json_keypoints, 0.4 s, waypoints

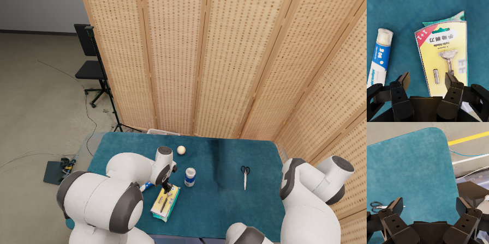R 257 -495 304, 0 0 -100, -98 20 0, 85. L 311 178 110, -17 8 -98, -46 -89 0, 58. Camera -118 37 1154, 69 4 -73, 10 -99 4
{"right": {"points": [256.9, -494.4, 423.9, 308.4, -505.2, 303.9, 205.5, -484.2, 303.8]}, "left": {"points": [331.7, 167.5, 227.5, 293.2, 143.1, 109.8, 329.2, 212.2, 109.5]}}

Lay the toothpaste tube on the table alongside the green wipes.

{"right": {"points": [256.7, -494.5, 423.8, 308.1, -505.2, 303.9, 205.5, -484.2, 303.8]}, "left": {"points": [384.3, 262.6, 193.0, 338.3, 256.6, 75.7, 398.3, 306.5, 75.6]}}
